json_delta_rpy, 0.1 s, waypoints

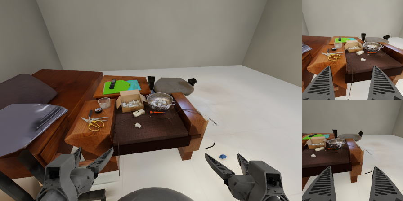R 332 -265 210, 92 -2 -39, -2 -100 1, 119. L 344 249 231, 94 -2 -34, -2 -100 2, 119. Base. Camera 38 27 668, 84 0 -54, 0 -100 0

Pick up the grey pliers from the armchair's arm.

{"left": {"position": {"x": 0.0, "y": 0.0, "z": 0.1}}, "base": {"forward": 9.6, "left": -1.6, "turn_left": -0.3}}
